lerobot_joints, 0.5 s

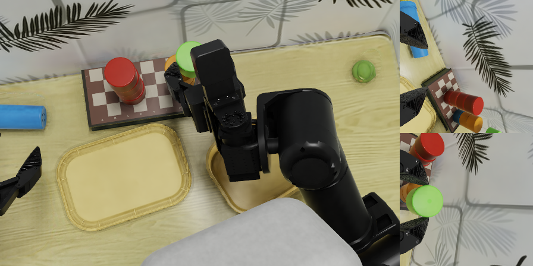R joints -11 -2 23 -130 -65 77 -69, 454 -12 214, 74 14 -66, 18 -98 -1, 54. L joints 35 26 32 -147 21 55 -35, 364 297 197, 71 -39 -58, -48 -88 0, 65. Camera 147 24 1119, 20 -3 -98, -16 -99 0
{"right_j1.pos": -11.1, "right_j2.pos": -2.4, "right_j3.pos": 22.9, "right_j4.pos": -129.7, "right_j5.pos": -64.9, "right_j6.pos": 77.0, "right_j7.pos": -69.2, "right_grip.pos": 58, "left_j1.pos": 34.8, "left_j2.pos": 25.8, "left_j3.pos": 31.8, "left_j4.pos": -146.6, "left_j5.pos": 20.9, "left_j6.pos": 55.0, "left_j7.pos": -35.0, "left_grip.pos": 71}

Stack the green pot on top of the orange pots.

{"right_j1.pos": -15.4, "right_j2.pos": -8.8, "right_j3.pos": 30.2, "right_j4.pos": -124.6, "right_j5.pos": -67.1, "right_j6.pos": 67.1, "right_j7.pos": -68.8, "right_grip.pos": 43, "left_j1.pos": 34.8, "left_j2.pos": 25.8, "left_j3.pos": 31.8, "left_j4.pos": -146.6, "left_j5.pos": 20.9, "left_j6.pos": 55.0, "left_j7.pos": -35.0, "left_grip.pos": 72}
